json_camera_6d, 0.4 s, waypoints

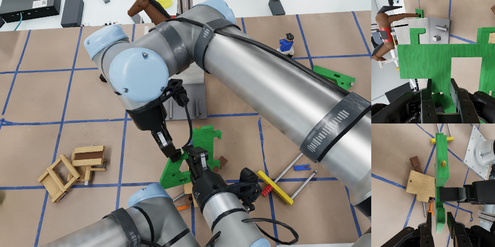R -33 76 602, 36 73 58, 32 48 -82, 27. L 11 79 608, -32 -48 81, 4 85 52, 30. Camera 791, -5 -40 -91
{"right": {"position": [-0.033, 0.076, 0.602], "rotation": [0.875, -0.480, 0.060, 0.321, 0.482, -0.816], "gripper": 0.027}, "left": {"position": [0.011, 0.079, 0.608], "rotation": [0.945, -0.201, 0.257, 0.040, 0.853, 0.520], "gripper": 0.030}}

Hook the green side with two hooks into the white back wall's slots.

{"right": {"position": [-0.032, 0.077, 0.602], "rotation": [0.874, -0.483, 0.060, 0.320, 0.478, -0.818], "gripper": 0.028}, "left": {"position": [0.011, 0.079, 0.608], "rotation": [0.943, -0.202, 0.264, 0.040, 0.856, 0.515], "gripper": 0.000}}
